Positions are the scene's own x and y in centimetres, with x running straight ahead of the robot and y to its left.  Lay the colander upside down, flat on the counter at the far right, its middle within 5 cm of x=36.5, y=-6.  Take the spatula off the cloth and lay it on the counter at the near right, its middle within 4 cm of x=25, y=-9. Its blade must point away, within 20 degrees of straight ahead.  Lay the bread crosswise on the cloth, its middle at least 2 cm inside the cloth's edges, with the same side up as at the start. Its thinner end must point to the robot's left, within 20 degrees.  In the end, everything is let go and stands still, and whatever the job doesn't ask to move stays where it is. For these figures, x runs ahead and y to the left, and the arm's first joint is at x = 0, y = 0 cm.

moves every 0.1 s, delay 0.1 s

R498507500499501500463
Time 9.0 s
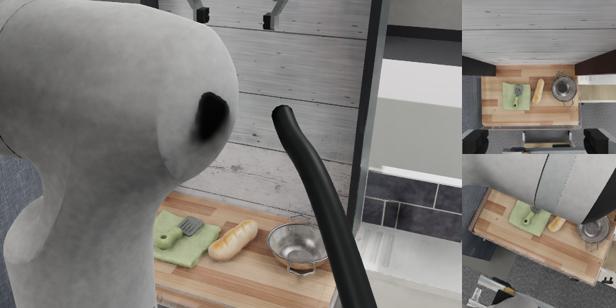C526 R503534408500600501592501460079e458453300

R495513500498501501463
R491526500497502501480
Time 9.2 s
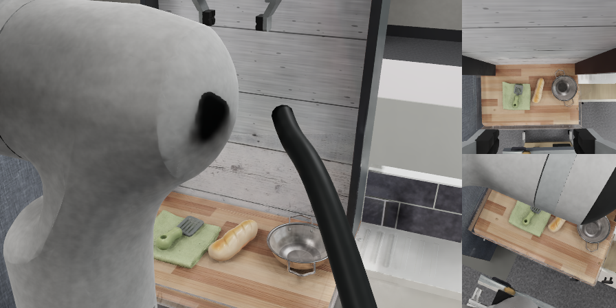C526 R502535408500600500591500460051e458452300

R489532501497503502500
R490529501497502501507
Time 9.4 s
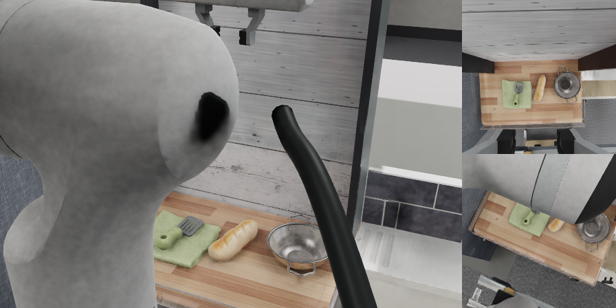C526 R500541408498600498591501458037e459451303

R490527501497502501500
R489529501497503502500
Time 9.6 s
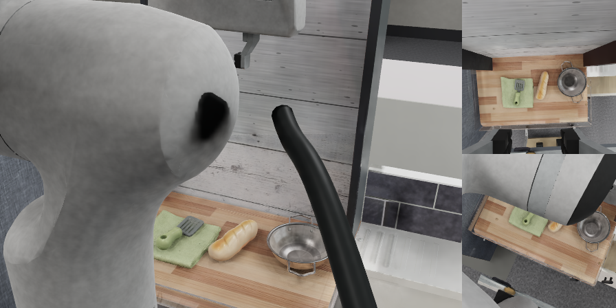C526 R498547407498600496590500457040e460450306

R488534500496503502500
R489534501496503502500
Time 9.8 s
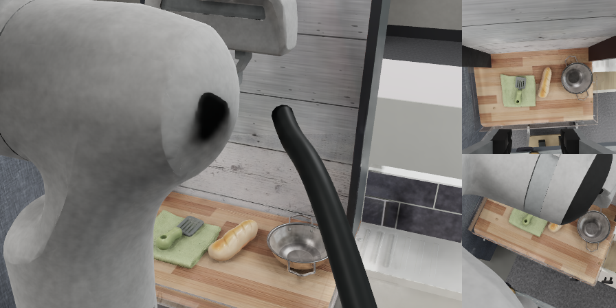C526 R496553407496600493589500455040e462448310

R488532502497503502500
R488532501497503502500
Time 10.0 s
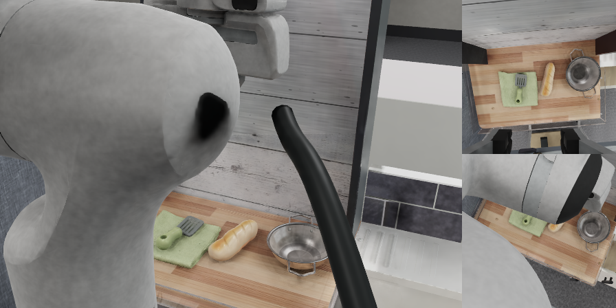C526 R494560407494599490588500453040e464447316

R488534500496502502500
R488533501496502502500
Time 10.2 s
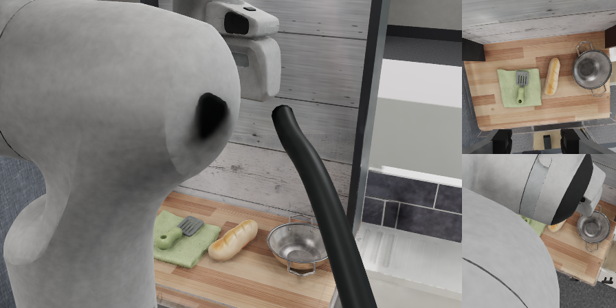C526 R491567407493599487587500451040e466446322

R488533502497503502500
R488532501497503502500
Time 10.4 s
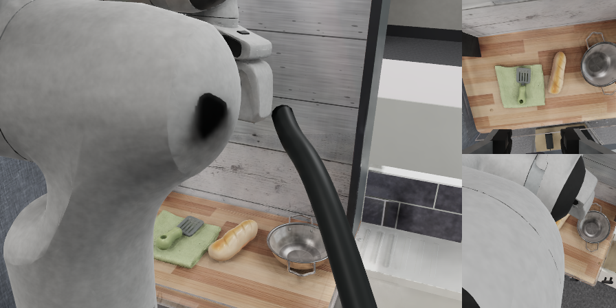C526 R489574407491598484586500450040e469445329

R487533500497503502500
R488532501497503502500
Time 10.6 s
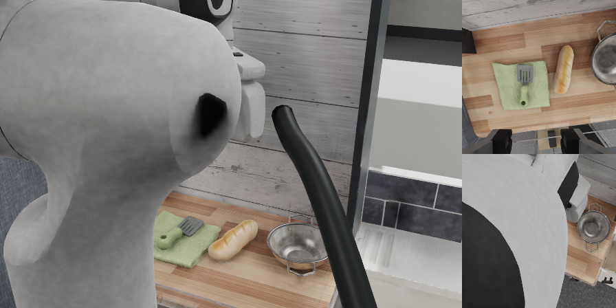C526 R486581406489598482585500448040e471445337

R493519502
R495515502498501501500
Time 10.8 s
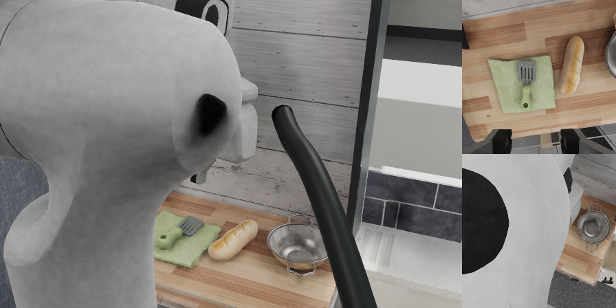C526 R484587406487597480584500446040e473446344

R494515501498502501500
R492520500498502502500
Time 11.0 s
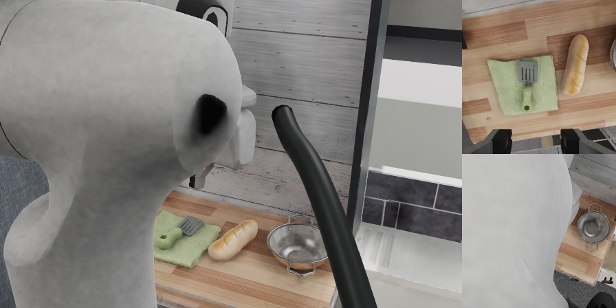C526 R483589406487597479584500445040e474447348

R494517502
R495510502499501501500
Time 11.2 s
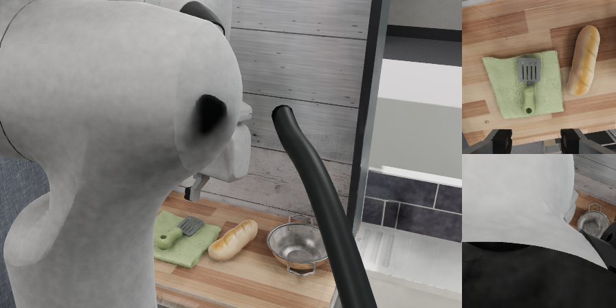C526 R482594406485596478583500444040e476448353

R496508501
R496508502
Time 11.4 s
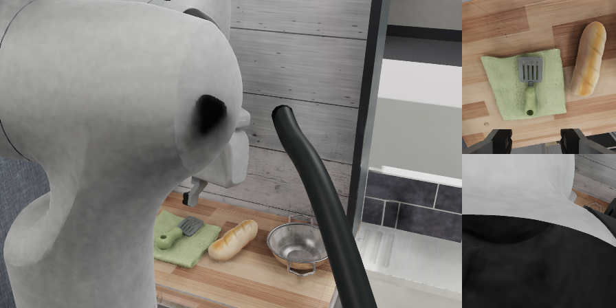C526 R481595406485596478583500444040e476448355

R497508501499500501500
R497508501
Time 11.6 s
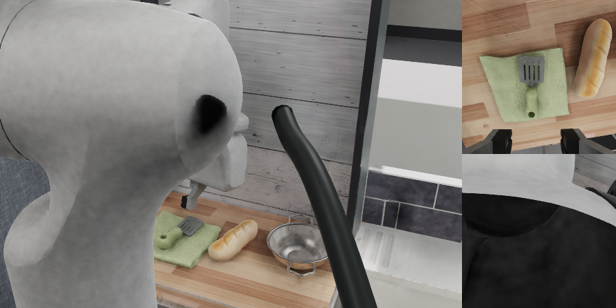C526 R481597406484596477583500444040e477449357

R497507501499501501500
R497507501
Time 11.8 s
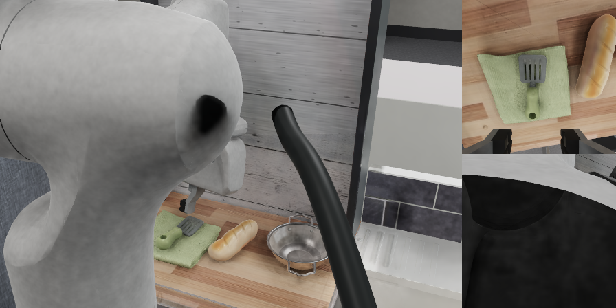C526 R480598406484596476582500443040e477450359

R498504501
R499502501
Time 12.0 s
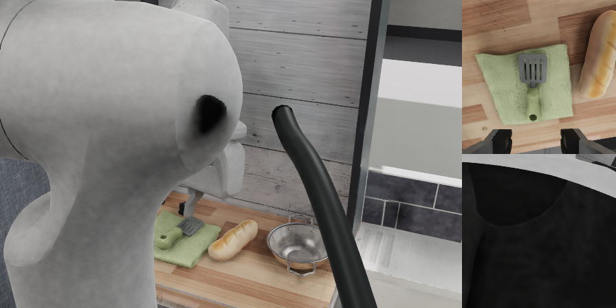C526 R480599406483596476582500443040e477450360

hold
hold
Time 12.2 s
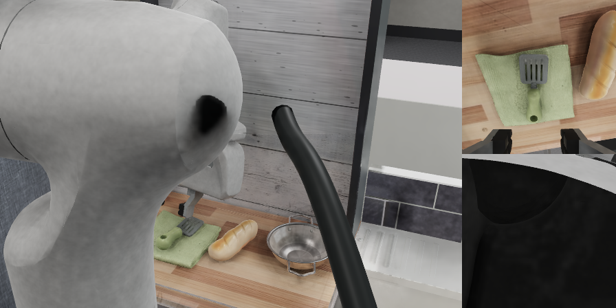C526 R480599406483596476582500443040e478451361

hold
R500506502500500500495
R500511503500500500495
R500518505501500499500
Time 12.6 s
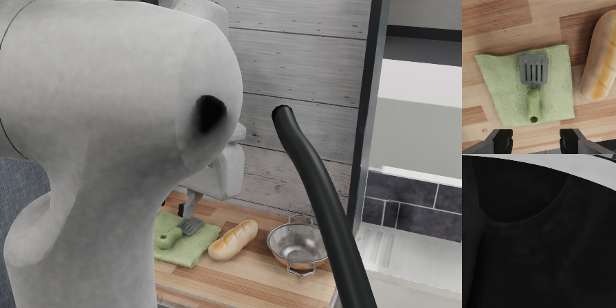C526 R480601406483596476582500443035e478451362

R500519505
R500517504
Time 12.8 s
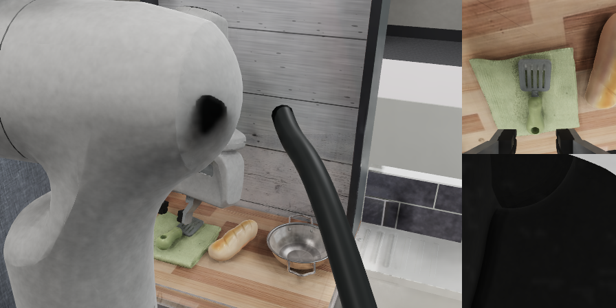C526 R480604407484596477582500443033e479453367

R501512503
R501509502
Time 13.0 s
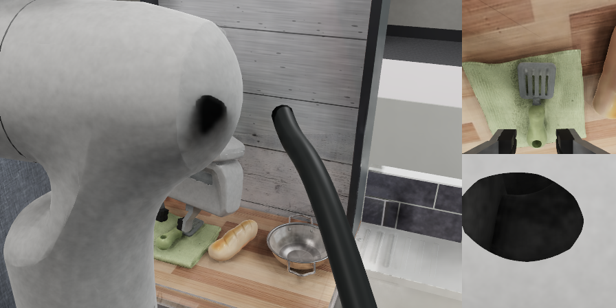C526 R479608408484596477582500443033e480455371

R501508501501500499500
R501508501
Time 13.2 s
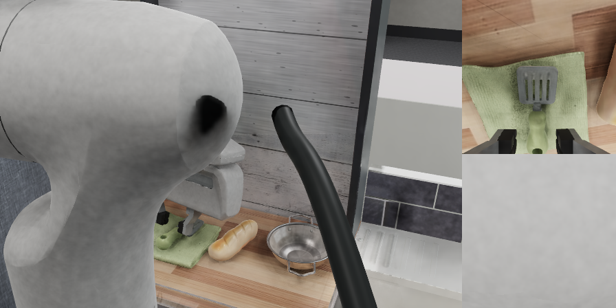C526 R480609408484596477582500443033e481456372

R500508501
R500507501
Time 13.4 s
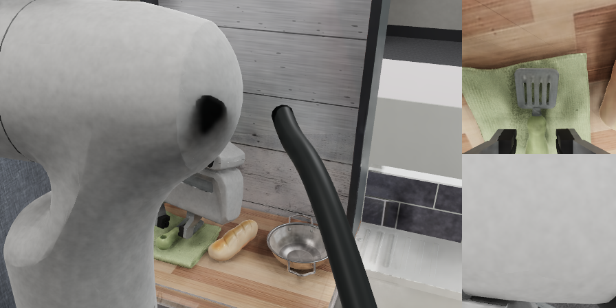C526 R480611408485596478582500443033e481457374

R501507502
R501507501501500499500
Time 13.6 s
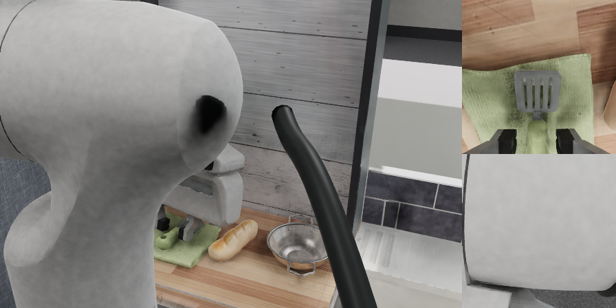C526 R480612408485596478582500442033e482458375

R501504501
hold
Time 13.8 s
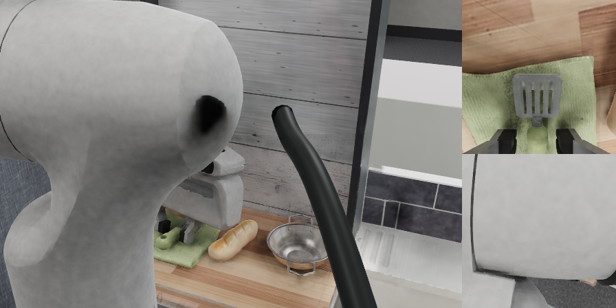C526 R480613408485597478582500442033e482459377

hold
hold
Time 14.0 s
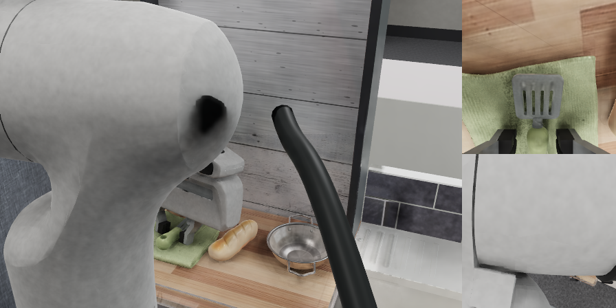C526 R480613408485597479582500442033e482459377

R500500500500500500495
R500500500500500500495
R500500500500500500493
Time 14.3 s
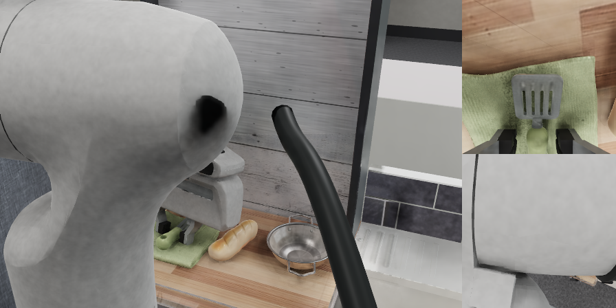C526 R480613408485597479582500442028e482459377

R500500500500500500493
R500500500500500500495
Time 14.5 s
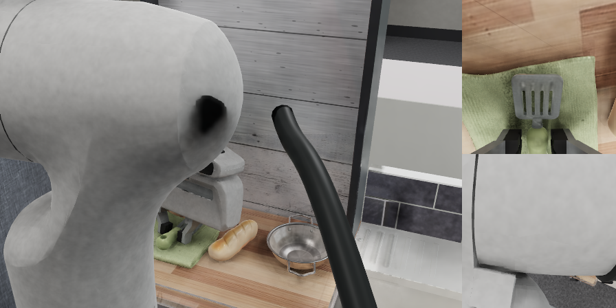C526 R480613408485597479582500442022e482459377

R500500500500500500493
R500500500500500500493
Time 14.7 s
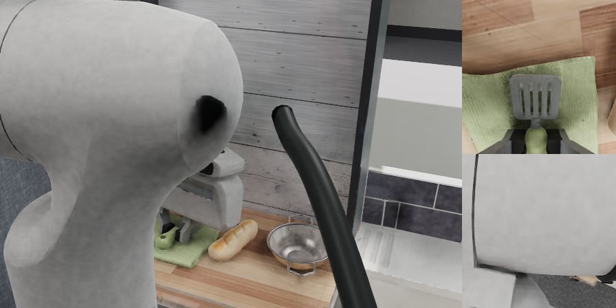C526 R480613408485597479582500442016e482459377

R500500500500500500495
R500500500500500500494
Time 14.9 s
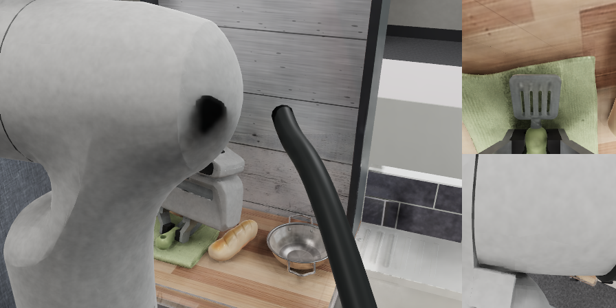C526 R480613408485597479582500442016e482459377

R500500500500500500506
hold
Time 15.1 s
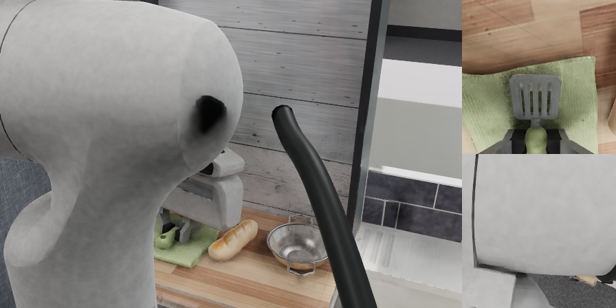C526 R480613408485597479582500442016e482459377

hold
hold
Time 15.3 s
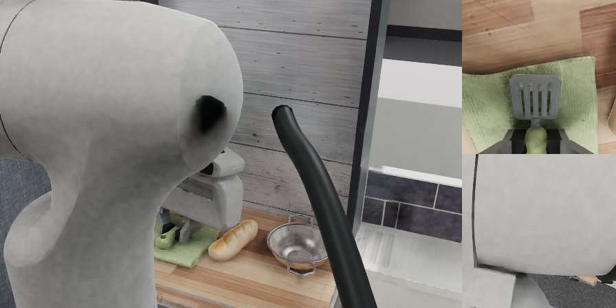C526 R480613408485597479582500442016e482459377

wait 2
R500496499
R501491499
R504483494500499500500
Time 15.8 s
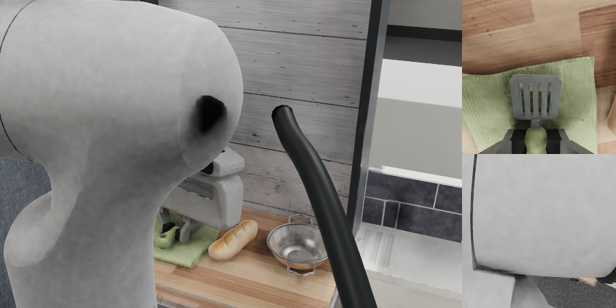C526 R480613408485597479582500442016e482459376

R507479490500498500500
R515483480499496500500
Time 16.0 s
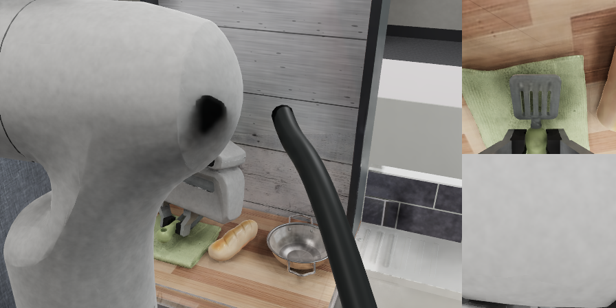C526 R481609407486597479582500443016e481456372

R521490475499494501500
R517497481499496501500
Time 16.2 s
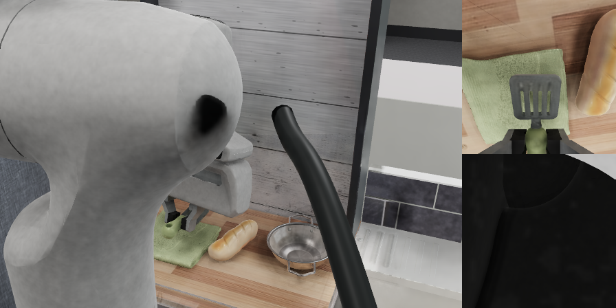C526 R484605403486597478584500446016e480453366

R517499482500496500500
R518499479500493500500
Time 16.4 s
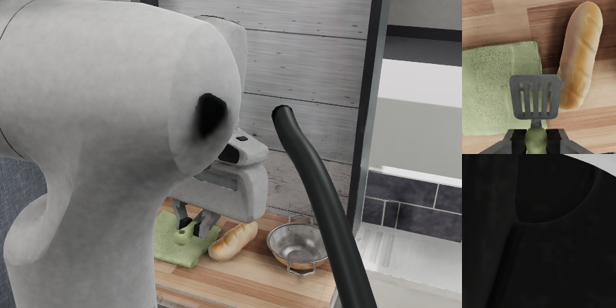C526 R488605399486596477586500449016e482452364

R523500473500494500500
R525500474500494500500
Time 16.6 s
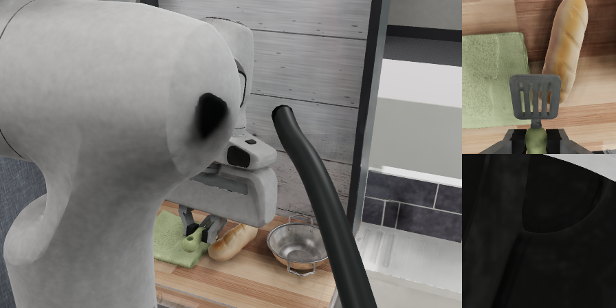C526 R492605394487596476588500453016e483452363

R523502475500493500500
R520502477500494500500
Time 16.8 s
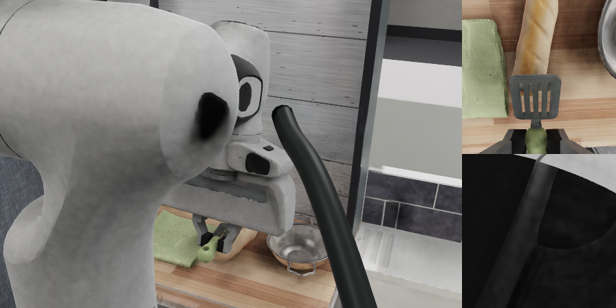C526 R497605389488596475590500457016e484451361

R520505478501495500500
R518506482501496500500
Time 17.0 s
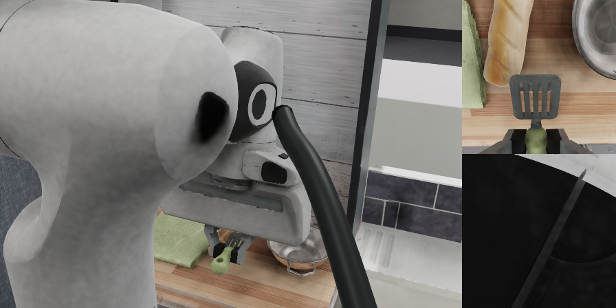C526 R501606384489596475592500461016e486451360

R516508484500496500500
R509505491
